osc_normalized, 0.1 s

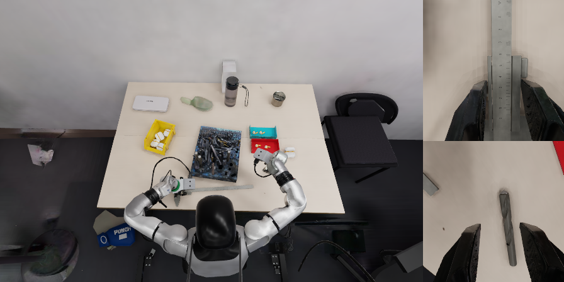R 307 -266 105, 15 6 -99, 80 -59 8, 34. L 241 132 13, 0 -37 -93, -100 1 0, 29. Camera -29 12 1076, 45 -2 -89, -6 -100 -1

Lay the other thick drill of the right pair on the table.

[-0.001, 0.075, 0.035, 0.128, -0.103, -0.040, 0.16, 0.000, 0.000, 0.000, 0.000, 0.000, 0.000, 1.00]
